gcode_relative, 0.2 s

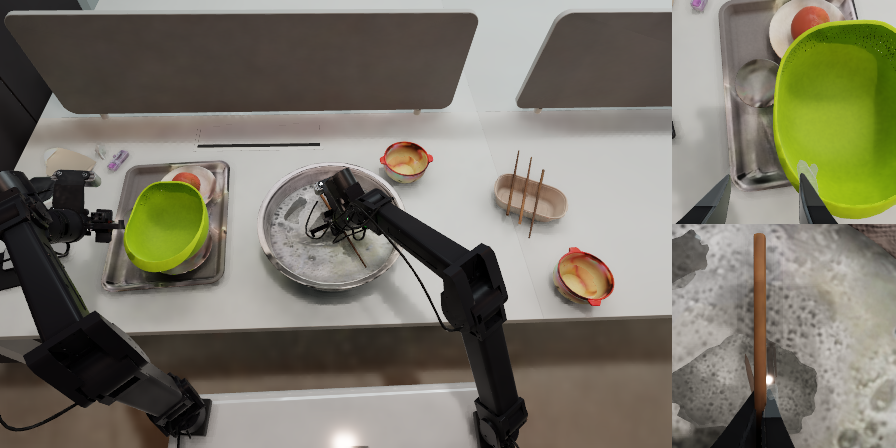R 440 28 80, 43 25 -87, 50 -86 0, 5. L 316 499 227, 57 0 -82, 1 -100 0, 43. Camera -97 24 915, 54 1 -84, 4 -100 2

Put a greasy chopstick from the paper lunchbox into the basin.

T1 G91 G1 X-0.9 Y1.9 Z-3.0 A0.0 B0.0 C0.0 S0.0
T2 G91 G1 X0.0 Y0.0 Z0.0 A0.0 B0.0 C0.0 S43.8
